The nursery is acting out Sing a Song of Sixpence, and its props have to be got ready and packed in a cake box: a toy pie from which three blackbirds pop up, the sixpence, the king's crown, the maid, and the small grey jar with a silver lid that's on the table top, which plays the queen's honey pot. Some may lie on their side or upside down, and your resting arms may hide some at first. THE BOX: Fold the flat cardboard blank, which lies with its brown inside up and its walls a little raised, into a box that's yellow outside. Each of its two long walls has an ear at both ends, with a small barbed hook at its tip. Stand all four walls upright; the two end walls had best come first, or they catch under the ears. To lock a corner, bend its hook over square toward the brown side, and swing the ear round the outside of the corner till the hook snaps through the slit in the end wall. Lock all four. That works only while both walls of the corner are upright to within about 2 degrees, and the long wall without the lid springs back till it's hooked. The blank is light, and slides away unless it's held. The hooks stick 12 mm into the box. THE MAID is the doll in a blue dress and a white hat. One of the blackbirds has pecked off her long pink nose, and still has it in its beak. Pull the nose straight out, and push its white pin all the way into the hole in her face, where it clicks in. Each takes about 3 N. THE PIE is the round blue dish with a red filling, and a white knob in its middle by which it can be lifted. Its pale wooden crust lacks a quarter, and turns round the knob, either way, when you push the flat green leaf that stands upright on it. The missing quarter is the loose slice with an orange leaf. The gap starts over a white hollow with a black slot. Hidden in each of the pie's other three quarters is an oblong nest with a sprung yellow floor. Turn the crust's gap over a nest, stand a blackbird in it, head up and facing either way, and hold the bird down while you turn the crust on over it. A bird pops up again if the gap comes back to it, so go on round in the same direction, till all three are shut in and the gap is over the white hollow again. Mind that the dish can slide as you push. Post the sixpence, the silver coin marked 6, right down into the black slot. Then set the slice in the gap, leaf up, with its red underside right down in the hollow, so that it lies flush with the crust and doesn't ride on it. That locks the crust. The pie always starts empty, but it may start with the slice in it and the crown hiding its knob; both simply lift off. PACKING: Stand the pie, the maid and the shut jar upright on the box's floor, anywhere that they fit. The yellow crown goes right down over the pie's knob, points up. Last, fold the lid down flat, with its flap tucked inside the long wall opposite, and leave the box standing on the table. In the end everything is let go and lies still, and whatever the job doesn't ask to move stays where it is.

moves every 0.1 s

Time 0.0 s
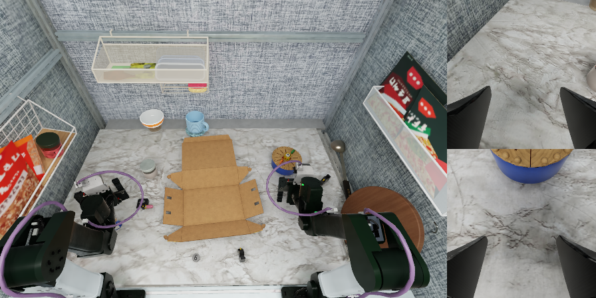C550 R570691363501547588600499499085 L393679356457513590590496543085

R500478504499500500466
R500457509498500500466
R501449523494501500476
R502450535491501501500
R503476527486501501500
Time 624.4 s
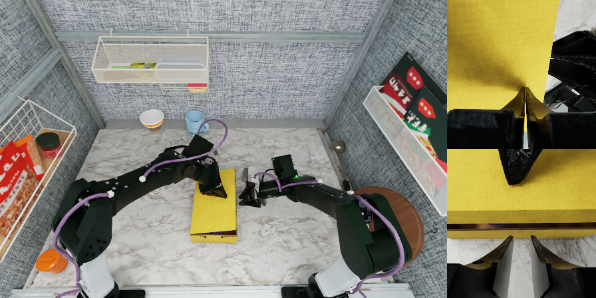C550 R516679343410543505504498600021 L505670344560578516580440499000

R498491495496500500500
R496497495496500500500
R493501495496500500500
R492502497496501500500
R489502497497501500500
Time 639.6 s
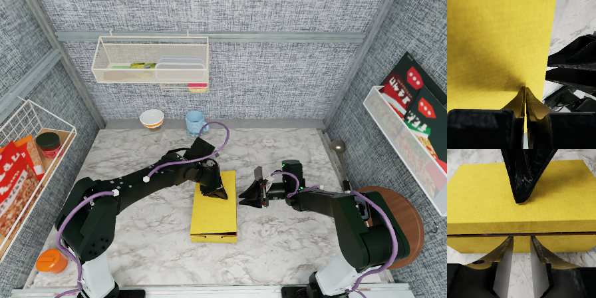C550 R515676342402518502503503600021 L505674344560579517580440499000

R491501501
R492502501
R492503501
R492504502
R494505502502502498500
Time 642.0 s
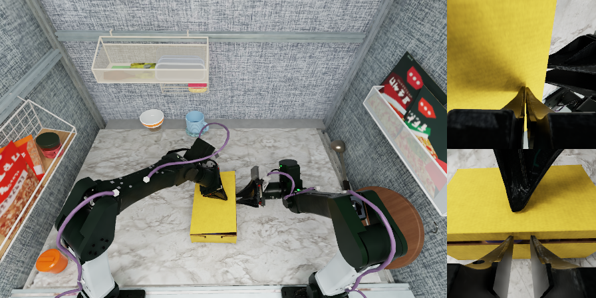C550 R513675343402518503504502600021 L505674344559579516580440499000

R498503499 L501500502
R498504499 L502501502
R498505499 L502503502
R499505498 L502505502
R499506498 L503506502
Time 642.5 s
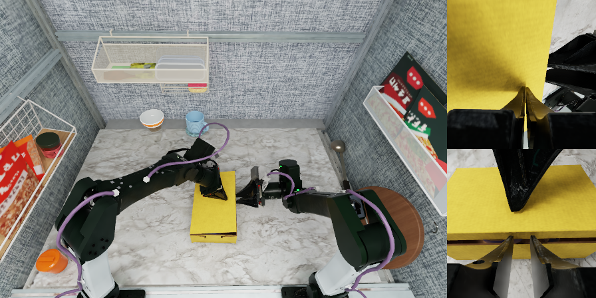C550 R513676343402518504504501600021 L505674344559579516580440499000

R499507498 L503507502
R499507497 L503508502
R500507497 L504509502
R501505497 L504510502
R502504497 L504510502
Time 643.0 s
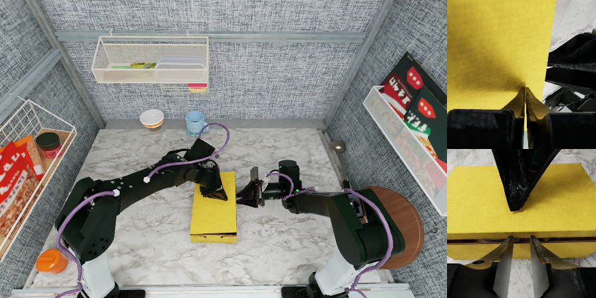C550 R513676343402518504504500600021 L505675344559579516580440499000

R506502496 L504511502
R510501496 L504513502
R514500496 L504513502
R516497496 L504513502
R515493497 L504513502
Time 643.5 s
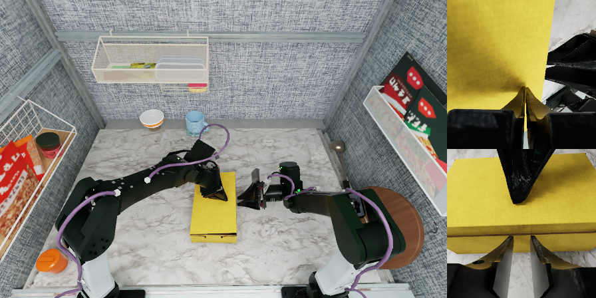C550 R515679342402520504504503600021 L505675344559579517580440499000

R514489498 L504513502
R512485498502498501500 L504512502
R512484499503498502500 L504512502
R509485498502498502500 L504512502
R506488497502499502500 L504513502
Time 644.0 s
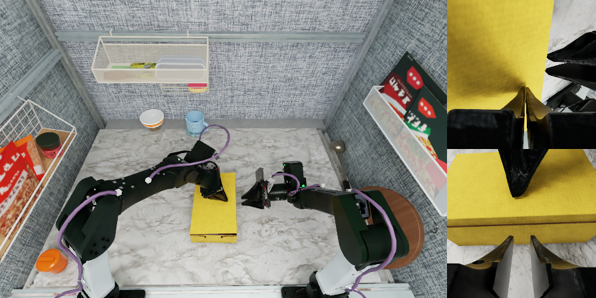C550 R518678342402521503504503600021 L505676344559579517580440499000

R504489497501499502500 L504514502
R504487498502499503500 L504514502
R503487498502499503500 L504513502
R503487499503499503500 L503511502
R503487499503499503500 L503511502
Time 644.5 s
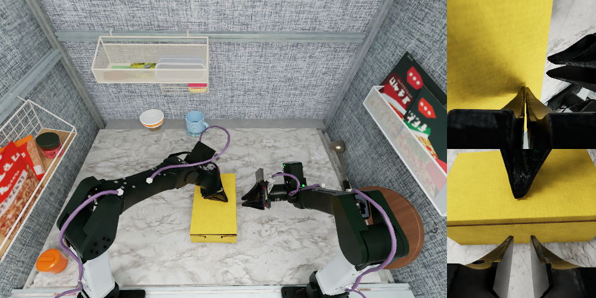C550 R518679342402522503504504600021 L506677344560579517580440499000

R503487499503499503500 L503511502
R503487499503499503500 L503510502
R504487499503499503500 L503510502
R503489499502499502500 L503510502
R502493499 L503510502
R501496499 L504510502
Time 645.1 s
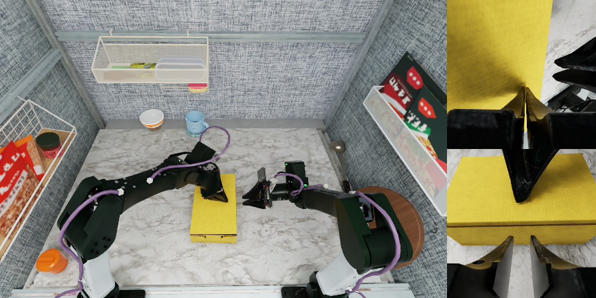C550 R519676342402520503503501600021 L506678344559579516580440499000

R501497500 L503509502
R501496501 L503505502
R501496501 L502501502
R501496501 L502501502
R501496501 L502501502
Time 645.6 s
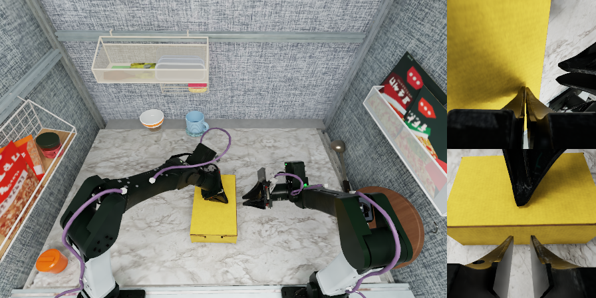C550 R519676342402520503503502600021 L506680343559579516580440499000

R501496501 L502501502
R501496501 L502501502
R501496501 L502501502
R501496501 L501501502
R501496501 L500501502
R501496501 L500501502
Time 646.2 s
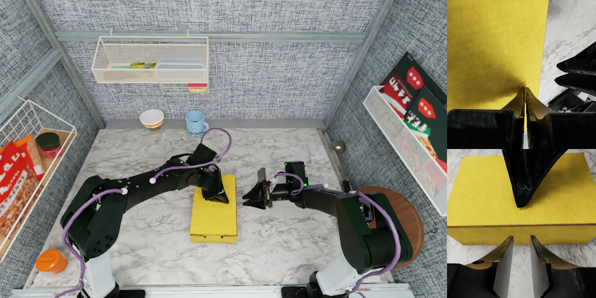C550 R519676342402520502503502600021 L507680343560579516580440499000

R501496501
R501497501 L500501502
L500501502
L500501502
hold
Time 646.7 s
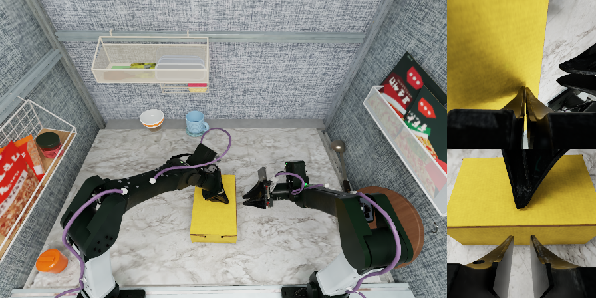C550 R519676342402520502503502600021 L507680343560579516580440499000

R506493500500500501540 L500500502501500499540
R512487500500500500540 L500498502501500499540
R518483499499503498528 L498499501501500501540
R519483496497504496500 L488507502499498506524
R519490491492509492500 L484498502499497507519
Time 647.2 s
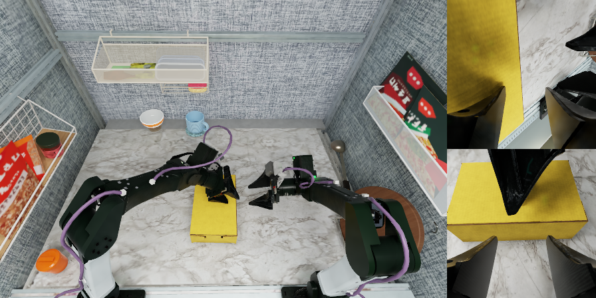C550 R524669344402520506506499600060 L511675343567573516574433496053

R519495490489513488500 L479490502499497509511
R521500492487517485500 L467484502499497511500
R523504494484520482500 L460474502501498512500
R522509496483520483500 L450472499504501513500
R521513497482519484500 L444470499508503512500
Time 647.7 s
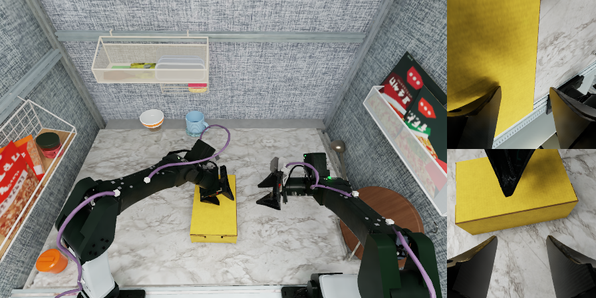C550 R531663341408534520522504597060 L503675342557581514582443498059

R520511499484518486500 L443467500511505511500
R516510501487515489500 L456467501511505507500
R516507501489514489500 L456470499511505507500
R516506501490514488500 L453474498511506508500
R518504501490515487500 L447476497511506509500
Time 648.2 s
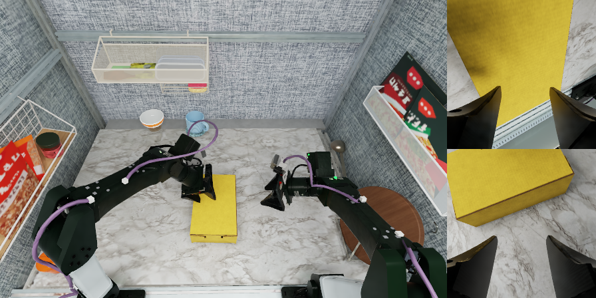C550 R535663340416547528537511592060 L487671341547587517588454489059

R515504501491513489500 L456475499510505506500
R515504501491514489500 L456474499511506507500
R516505500490514489500 L455475498511507507500
R517504500490515488500 L449475497512507509500
R515503501492513490500 L457476497510506507500
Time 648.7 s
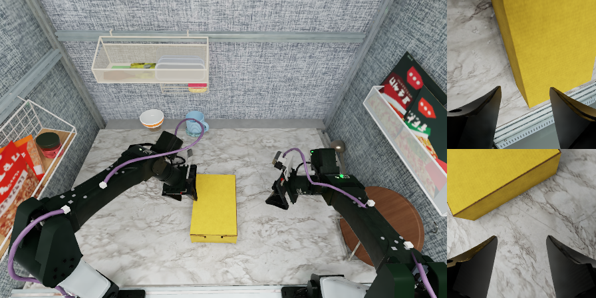C550 R540662340425557535550513586060 L471668340539590521592465481059

R515503500492513489500 L455475498511506507500
R516504500491514489500 L455477497511506508500
R517503500491515487500 L449477495511507510500
R514503500492513489500 L457477496510506508500
R513503499492513489500 L456477497511506508500
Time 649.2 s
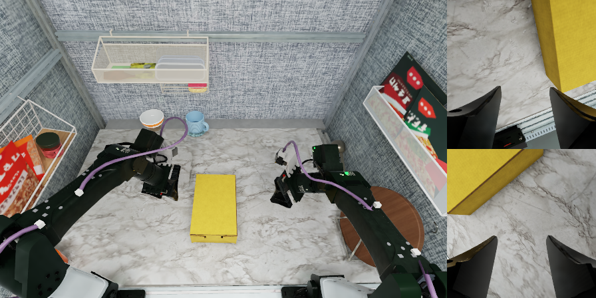C550 R545660340436567539562513578060 L456664339530592527593477473059

R514503499492513489500 L455479496510507508500
R516502499492514488500 L449479494511507510500
R514502500493512489500 L458479496510506508500
R514502500493513489500 L458479495510506508500
R514502500493513489500 L459480495510507508500
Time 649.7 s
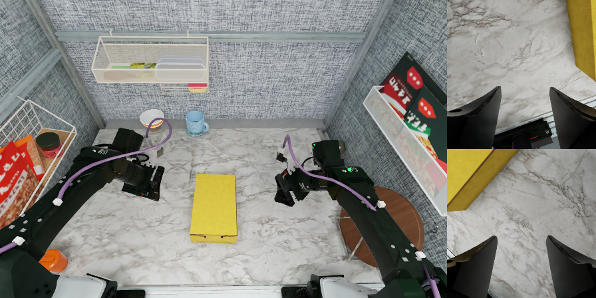C550 R549659339448575541571512569060 L442661338523592532593489466059

R514502500493513489500 L458481494509506509500
R514503500493512489500 L461481495509505508500
R512504501494510491500 L471481496508505506500
R514504501493512489500 L481485496507504504500
R516504501492514488500 L489486497505503502500
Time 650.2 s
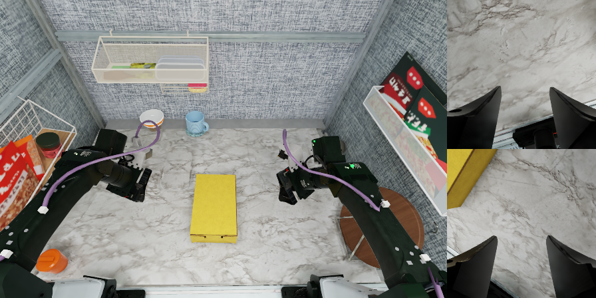C550 R552656338459581542579509561060 L432659337517592535592499460059

R516504501491515487500 L493487497505502501500
R514506501492512489500 L494486498505501500500
R513507501493511490500 L495486499505500499500
R513507501493511490500 L495486499505499499500
R514505501493511489500 L495486499505499499500
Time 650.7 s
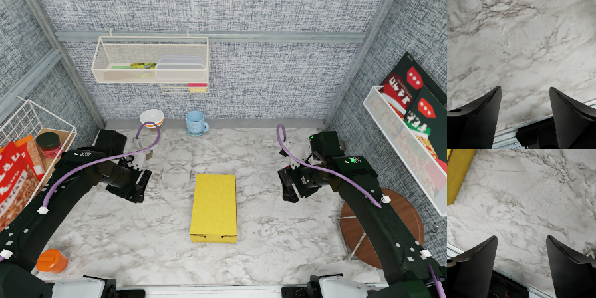C550 R556655338470586541585505552060 L431660337516592535591499459059

R514504502493512489500 L495486499505499499500
R513504502494511489500 L495486499505499499500
R510506502495509491500 L495486499505499499500
R508507502496507493500 L495486499505499499500
R506507503497505495500 L496487499504500499500
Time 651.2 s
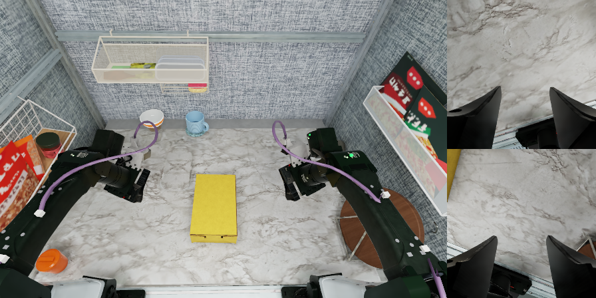C550 R559654337478590539589502545060 L430658336516591537592500460059

R505507504498504495500 L498490499503500499500
R504507505498503496500 L500494500
R504506505498503496500 L501496502
R504506505498503496500 L501496502
R504506505499503496500 L501496502
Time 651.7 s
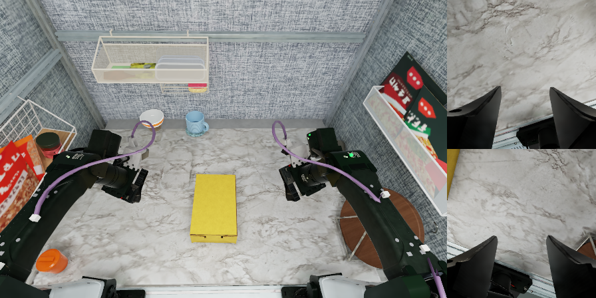C550 R559654337479590538589502545060 L430657336516591538592501460059

R504506506499503496500 L501496502
R504506506499503496500 L501496502
R504506506499503496500 L501496502
R504506506499503496500 L502496502
R504506506499503496500 L502496502
R503505505499503496500 L502496502
R502503505500502497500 L502496502
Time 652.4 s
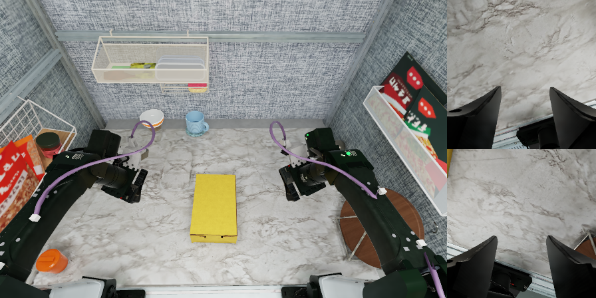C550 R560656337482591536590501543060 L429657336516591538592501460059

R500500504 L502496502
R500499504 L502496502
R500499504 L502496502
R499499503 L502497502
R499499503 L501498502
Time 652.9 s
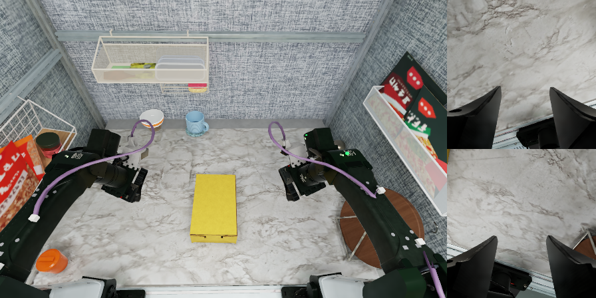C550 R560656337483592536591500542060 L430656336517591539592500460059

R499499504
R499499503
R499499504
R499499504
R499499503
R499499503
R499499504
R499499504
R499499504
R499499503
R499499504
R499499503
R499499503
R499499503
R499499503
R499499503
R499499503
R499499502
hold
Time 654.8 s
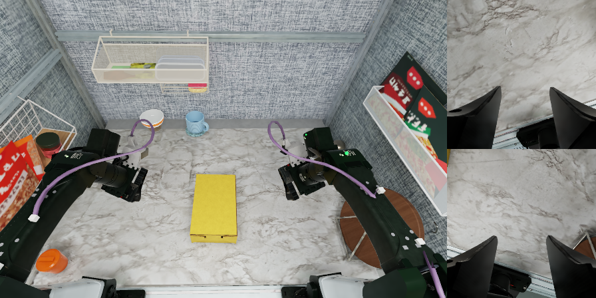C550 R560656338483591537591499542060 L430656336517591539592500460059

hold
hold
hold
hold
hold
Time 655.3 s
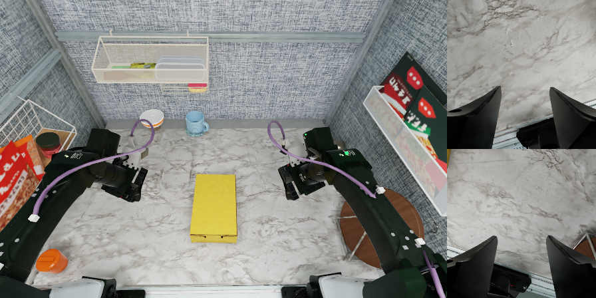C550 R560656338483591538591499542060 L430656336517591539592500460059

done
